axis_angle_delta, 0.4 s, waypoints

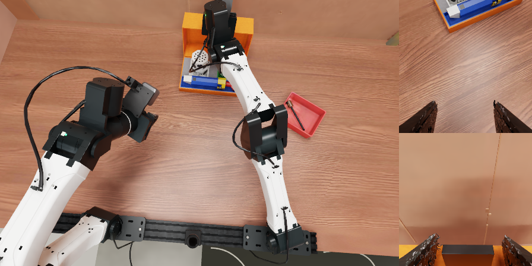R 686 -34 176, 93 -3 -36, -4 -100 -2, 53. L 296 142 218, 55 -31 -77, -49 -87 0, 45. Camera 56 -8 814, 32 2 -95, 7 -100 1

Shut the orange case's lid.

right position: -0.1 0.0 -0.4; rotation: -0.57 0.65 0.50 1.0; gripper: 4.3
left position: 0.0 0.0 0.0; gripper: 4.6
